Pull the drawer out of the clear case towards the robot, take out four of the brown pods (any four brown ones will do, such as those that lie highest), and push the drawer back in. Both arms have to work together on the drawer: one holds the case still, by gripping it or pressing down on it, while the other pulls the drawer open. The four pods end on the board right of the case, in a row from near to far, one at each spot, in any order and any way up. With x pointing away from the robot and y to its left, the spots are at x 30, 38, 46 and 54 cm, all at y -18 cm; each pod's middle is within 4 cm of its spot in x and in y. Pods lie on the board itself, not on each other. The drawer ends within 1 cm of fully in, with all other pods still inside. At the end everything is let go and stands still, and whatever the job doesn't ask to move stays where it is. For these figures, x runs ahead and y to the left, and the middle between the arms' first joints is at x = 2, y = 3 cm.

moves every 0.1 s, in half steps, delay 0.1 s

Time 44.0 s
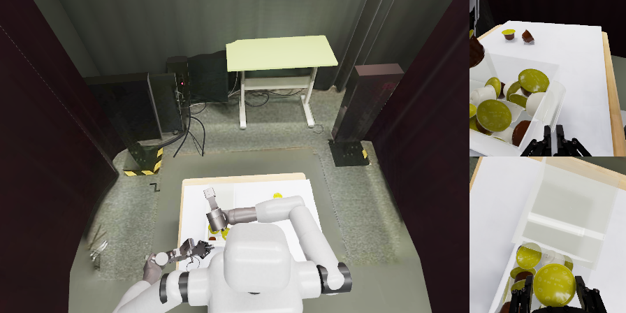C556 R472816370495590543594490532055e553739346 L466837336589534530532500405007e399760256

R499496504
R499496504
R499496502
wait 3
R523500502
R544500503501498503500
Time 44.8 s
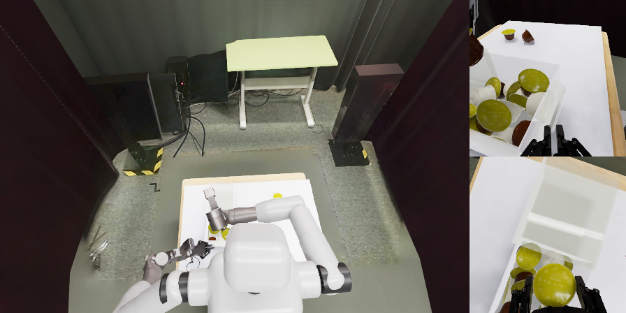C556 R473816370495590543594490532055e555739346 L466837336589534530532500405007e399760256

R575500505504498506500
R595502502506496506500
R620502502506496506500e625466506
R633502500506494508500e640458494
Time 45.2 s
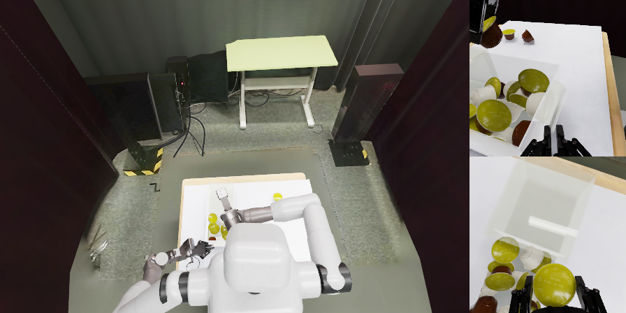C556 R488815371490589545594494534055e572737347 L466837336589534530532500405007e399760256

R640502505508494507500
R642508501506496508500
R637524495507494511500
R637536495509494512500
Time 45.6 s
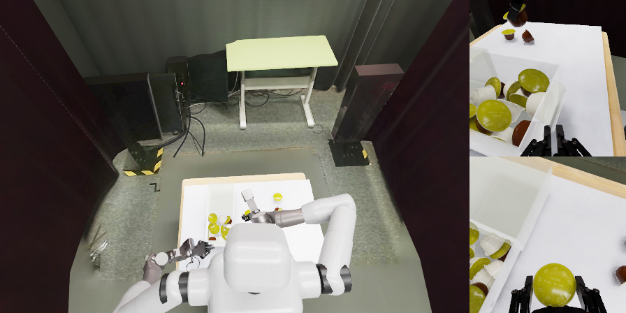C556 R515816372480584550592499539055e601730341 L466837336589534530532500405007e399760256

R634556486507494511500
R630566486508494513500e603502390
R627576483506494513500e582508393
R631582483505498510500
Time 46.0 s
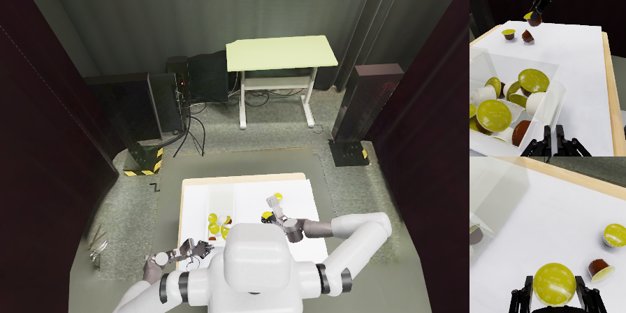C556 R539826372466577555588506547055e623728323 L466837336589534530532500405007e399760256

R596582485504498508500
R570586487503498503500
R533576490
R517570489
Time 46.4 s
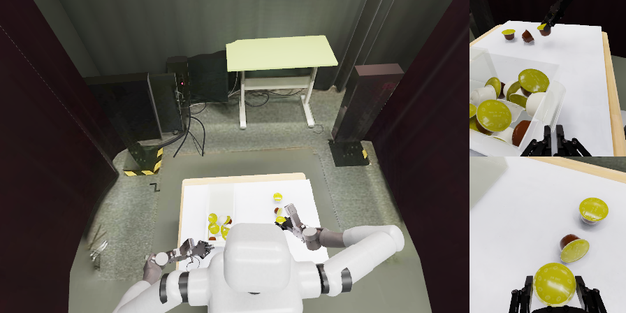C556 R556841371461572557587509548055e629731314 L466837336589534530532500405007e399760256

R501538492497500501515e492526499
R501514492497500501515e501514492
R499502496500500500511
R501502498
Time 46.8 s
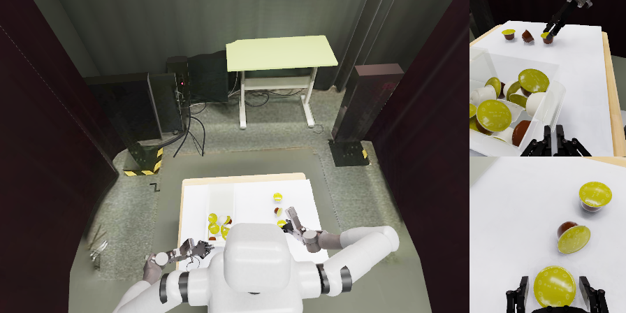C556 R557847370461573557587509548068e627735315 L466837336589534530532500405007e399760256

R499502497
R497502497
hold
hold
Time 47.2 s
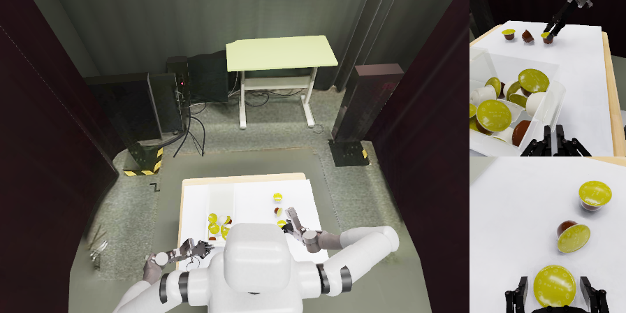C556 R557848369461573557587509548069e627735315 L466837336589534530532500405007e399760256

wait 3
R508480488
R517460476
R495442473494494498500
R464432475487490495500
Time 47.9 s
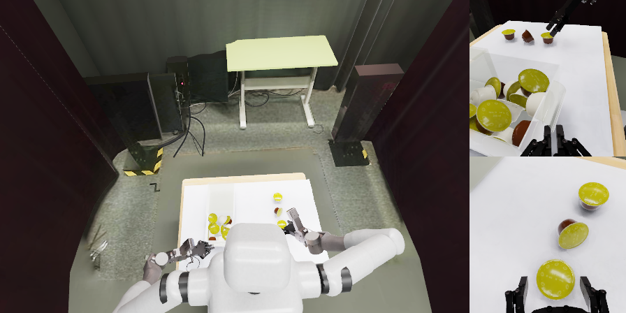C556 R558843366461574555586509550069e629732312 L466837336589534530532500405007e399760256

R413430493483482494496
R384438506479478493500
R362440513481474493495e454514571
R363444511481474493500e440520579
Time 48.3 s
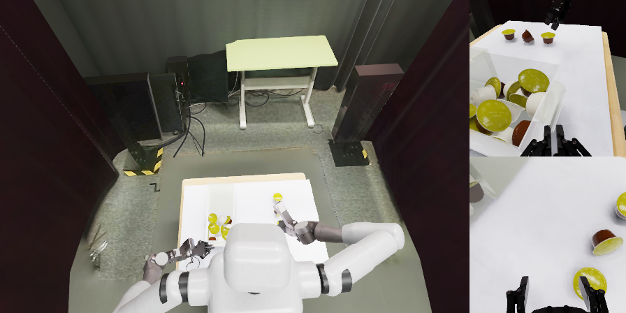C556 R542832362461584537580512559066e627728317 L466837336589534530532500405007e399760256

R361456504480478495500
R363464503483480494500
R360474499489484494500
R359484497491486495500e389540563
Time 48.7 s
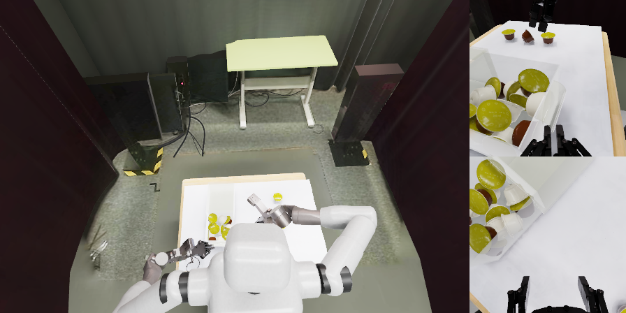C556 R514825362462590518572517567064e611732334 L466837336589534530532500405007e399760256

R360494489491486497500e383546548
R361498485490490499500
R376498484490492499500
R388498488492492497500
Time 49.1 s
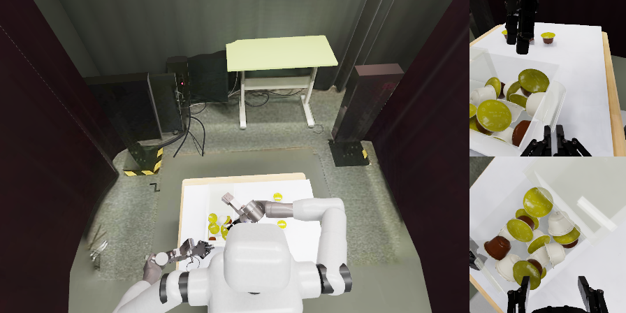C556 R487824360463593508567520572064e588739344 L466837336589534530532500405007e399760256

R417500494494494498500
R434498494496494499500e439520500
R469500498e470518496
R487500495
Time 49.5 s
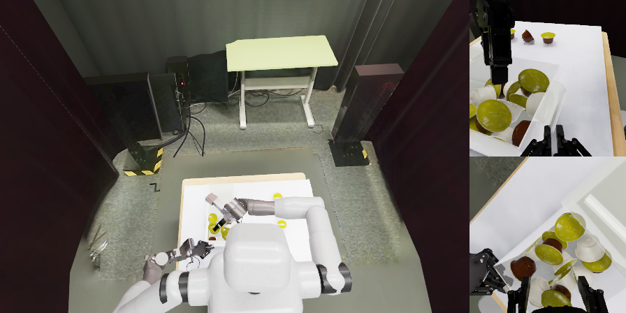C556 R471823358465593504563521574064e572741346 L466837336589534530532500405007e399760256

hold
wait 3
R507498511489512507500
R510498519479522512500
R503522520484520509500
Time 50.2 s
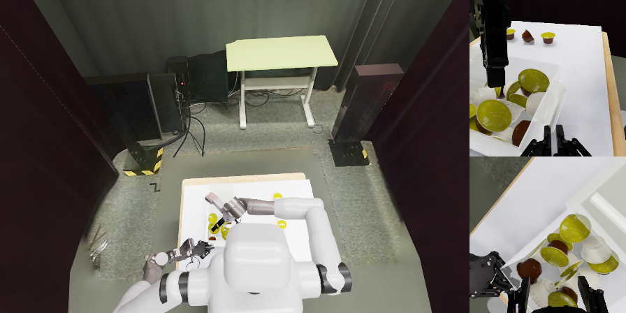C556 R471823359462592500566528570064e572743346 L466837336589534530532500405007e399760256

R488542511492510506500
R480552497
R479552495
R479546493
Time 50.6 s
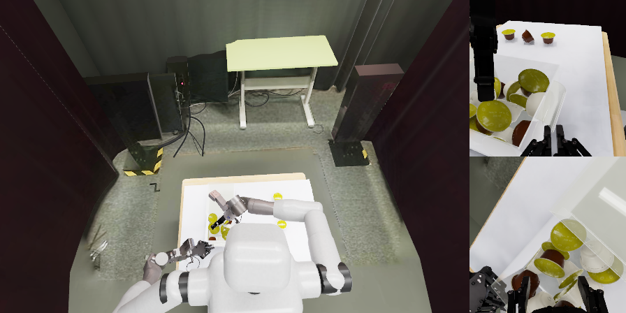C556 R469829361458591498570534563064e571746344 L466837336589534530532500405007e399760256

R482542496e472528484
R486534497e478526484
R486528493
R487524495
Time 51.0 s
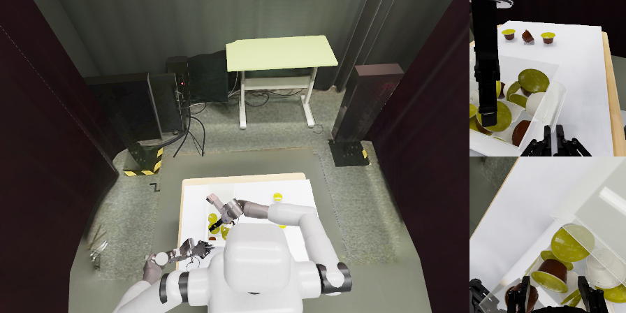C556 R466839361458591498570534563064e565751341 L466837336589534530532500405007e399760256

R488526498
R494516498
R497506497
R499502497500500500494
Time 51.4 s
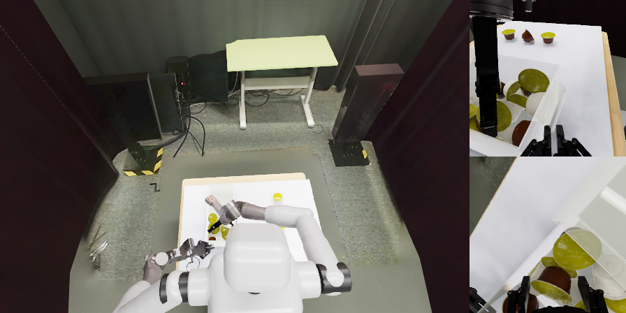C556 R464842361458591497570534563064e562753340 L466837336589534530532500405007e399760256

R501502498500500500494
R501502498500500500488
R501502498500500500488
R503504499501500498488
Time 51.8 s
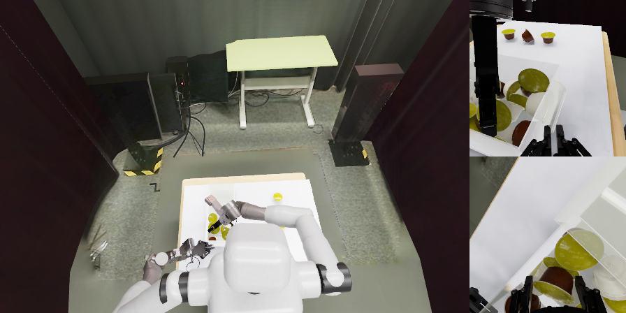C556 R463842360458591497570534563054e562753340 L466837336589534530532500405007e399760256

R504504501501500498488
R504504501500500500494
R504504501500500500494
R504504499501500498494
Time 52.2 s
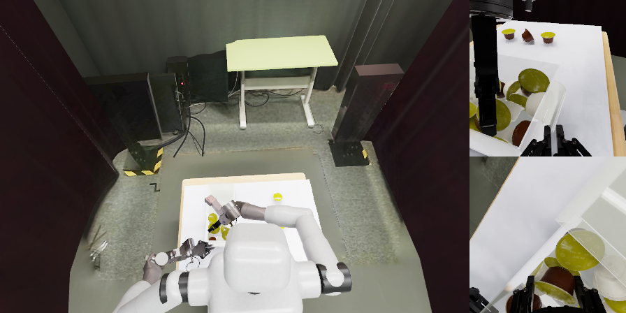C556 R463842360458591497569534563052e562753340 L466837336589534530532500405007e399760256

R504502499501500498504
R502502501
R502504501
R502502501
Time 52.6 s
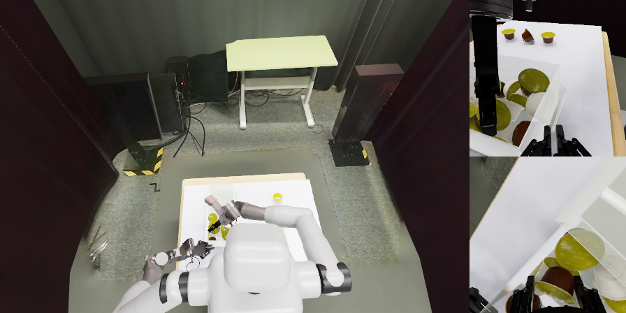C556 R463842360458591498570534563052e562752340 L466837336589534530532500405007e399760256

R503502499
R504502499
R502502501
R502502501
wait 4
R506486500
R508470501
R507446505
R502428507
R496416505
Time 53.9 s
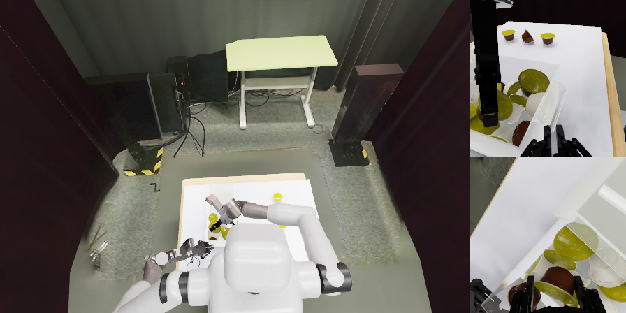C556 R466836360460592497570533563052e565751341 L466837336589534530532500405007e399760256

R497414503e521490507
R496422505e518492504
R493430502
R493458502
